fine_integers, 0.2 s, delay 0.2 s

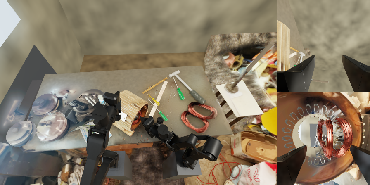R 227 42 102, 67 71 -23, -13 -19 -97, 77. L 259 161 363, 95 -26 -16, 15 -5 99, 47. Camera -119 45 990, 54 2 -84, -1 -100 -3
22662,4175,10247,-17220,6396,-5624,7653,25909,16067,36333,14544,11028,9484,4671

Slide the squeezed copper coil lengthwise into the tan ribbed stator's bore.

19554,764,14037,-17169,6498,-5609,7624,25908,16067,36329,14547,11046,9469,4616
